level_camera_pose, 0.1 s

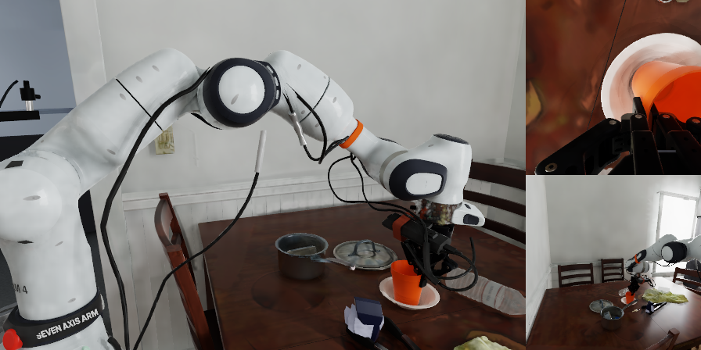R 363 449 719, -6 99 10, -52 -12 85, 7. Camera 527, -1 24 97, 100 3 0
R591612430494599510448488585007

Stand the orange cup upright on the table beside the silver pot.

R591609430494599510448488585000
